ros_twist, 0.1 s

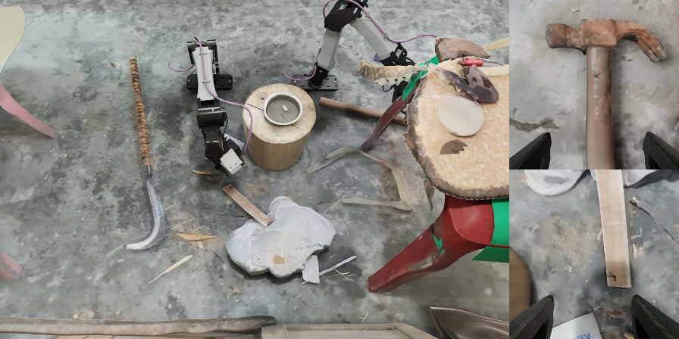R 478 -112 151, 28 34 -90, 62 -78 -11, 52. L 174 567 115, 14 47 -87, 95 -31 -2, 62. Camera 1056 -48 1297, -45 1 -89, 0 100 1

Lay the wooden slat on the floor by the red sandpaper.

right_twist: {linear: {x: 0.055, y: 0.041, z: -0.182}, angular: {x: -0.05, y: -0.02, z: 0.10}}
right_gripper: {position: 0.059}
left_twist: {linear: {x: 0.000, y: 0.000, z: 0.000}, angular: {x: 0.00, y: 0.00, z: 0.00}}
left_gripper: {position: 0.063}
